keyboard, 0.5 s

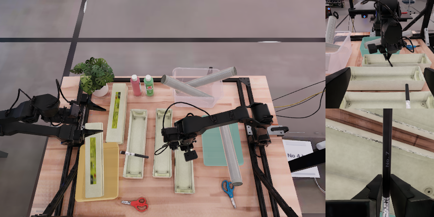R 101 953 264, -2 100 -1, -27 0 96, 7. L -231 721 294, 96 28 -1, -2 3 -100, 80. Camera 1025, 0 90 43, 100 0 0

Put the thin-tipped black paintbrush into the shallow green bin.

R> d43 r21 w23 i1 q13 l1 x7
